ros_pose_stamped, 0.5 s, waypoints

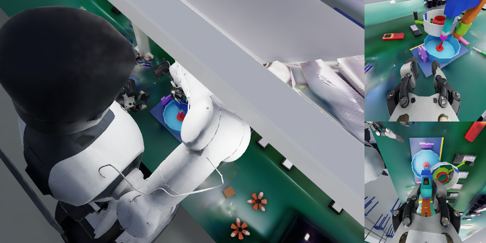R 355 0 250, -1 18 -98, 100 0 -1, 26. L 278 132 113, 81 -50 -32, -52 -85 1, 33. Camera 54 -318 1131, 24 25 -94, 71 -70 0
right_pose: {position: {x: 0.3555, y: 0.0004, z: 0.2500}, orientation: {x: -0.703, y: -0.705, z: -0.059, w: 0.065}}
right_gripper: {position: 0.0260}
left_pose: {position: {x: 0.2776, y: 0.1316, z: 0.1131}, orientation: {x: 0.784, y: -0.217, z: 0.558, w: 0.161}}
left_gripper: {position: 0.0327}

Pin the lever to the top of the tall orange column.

right_pose: {position: {x: 0.3543, y: -0.0009, z: 0.2492}, orientation: {x: -0.704, y: -0.705, z: -0.059, w: 0.065}}
right_gripper: {position: 0.0370}
left_pose: {position: {x: 0.2501, y: 0.2062, z: 0.1063}, orientation: {x: 0.848, y: -0.187, z: 0.485, w: 0.109}}
left_gripper: {position: 0.0318}
